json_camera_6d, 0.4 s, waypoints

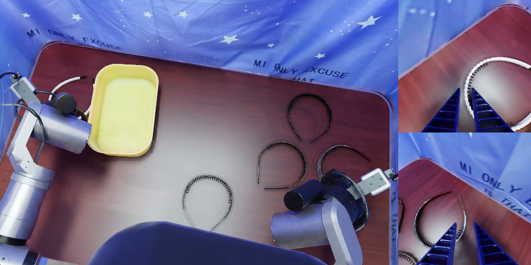R 367 133 813, 66 -14 74, 49 83 -28, 31. L -390 -52 923, -42 -19 89, 74 -64 22, 21. Camera 878, 0 -32 -95
{"right": {"position": [0.367, 0.133, 0.813], "rotation": [0.573, -0.546, -0.612, 0.493, 0.826, -0.276], "gripper": 0.031}, "left": {"position": [-0.390, -0.052, 0.923], "rotation": [-0.521, -0.748, -0.411, 0.741, -0.635, 0.218], "gripper": 0.021}}

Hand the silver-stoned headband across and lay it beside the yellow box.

{"right": {"position": [0.384, 0.140, 0.862], "rotation": [0.575, -0.541, -0.614, 0.482, 0.830, -0.279], "gripper": 0.032}, "left": {"position": [-0.382, -0.060, 0.877], "rotation": [-0.521, -0.748, -0.412, 0.742, -0.635, 0.216], "gripper": 0.024}}
